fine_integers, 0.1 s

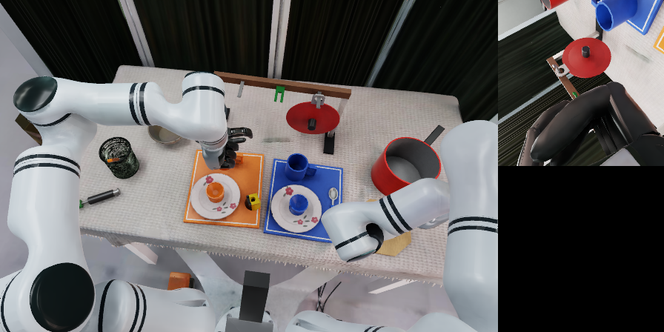R 320 -316 126, 44 25 -87, 52 -85 2, 8, tips -19 103 107, -39 112 132, -37 79 86, -44 88 62, -63 86 55. L 405 65 215, 69 -64 -34, 10 55 -83, 26, tips 5 94 113, 25 118 141, 24 83 82, 40 84 70, 57 81 61. Camera 5 1 834, 47 7 -88, 15 -99 0
31988,-31607,12635,-28090,-7985,-7631,760,-1856,10338,10737,-3934,11219,13184,-3692,7891,8614,-4414,8757,6197,-6331,8578,5473,40505,6478,21486,-3469,20905,-11724,2649,457,9401,11304,2482,11771,14098,2419,8318,8175,3987,8390,6986,5709,8142,6076

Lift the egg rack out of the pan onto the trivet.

31778,-31629,11251,-28121,-8142,-7590,0,-1862,10335,10752,-3933,11208,13181,-3692,7891,8614,-4416,8756,6201,-6335,8578,5479,40506,6471,21485,-3455,20916,-11728,3051,457,9401,11303,2481,11759,14094,2415,8322,8164,3988,8389,6990,5711,8142,6078
